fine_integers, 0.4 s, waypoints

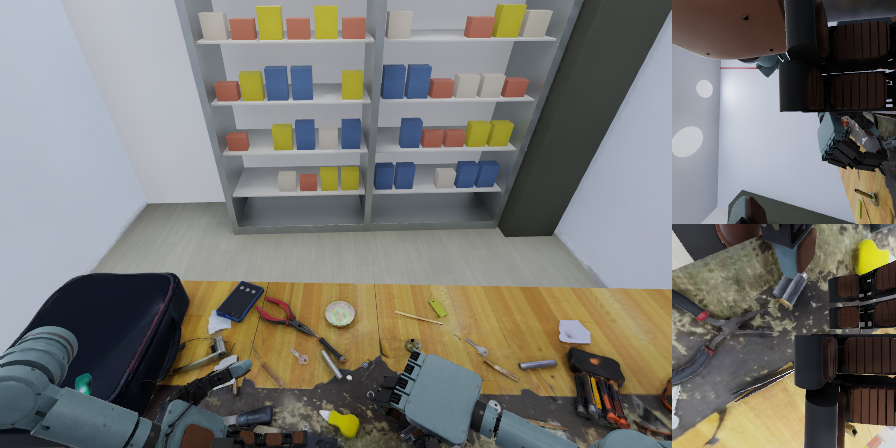R 292 -122 39, 2 -9 -100, -85 -53 3, 32, tips -72 -76 106, -76 -116 113, -54 -129 112, -14 -81 61, 5 -92 52. L 256 104 188, 22 -76 61, -39 -64 -66, 146, tips -81 47 121, -118 210 87, -92 222 82, -12 82 61, 8 92 53. Base. Camera 56 2 664, 79 0 -61, -1 -100 0
29219,-12171,3901,26889,-14861,923,3192,-7245,-7573,10576,-7621,-11612,11333,-5417,-12855,11173,-1402,-8118,6112,539,-9183,5209,25573,10397,18762,5429,-11539,25672,14647,-8144,4744,12061,-11798,21021,8665,-9242,22246,8211,-1203,8243,6147,836,9186,5333,0,0,0

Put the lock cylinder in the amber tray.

29874,-13493,1909,26864,-14884,934,3325,-7239,-7576,10571,-7615,-11598,11328,-5405,-12826,11164,-1401,-8102,6075,539,-9172,5184,25579,10399,18754,5448,-11541,25688,14671,-8092,4699,12065,-11795,21017,8670,-9240,22243,8214,-1202,8224,6104,835,9168,5282,-1,0,-2
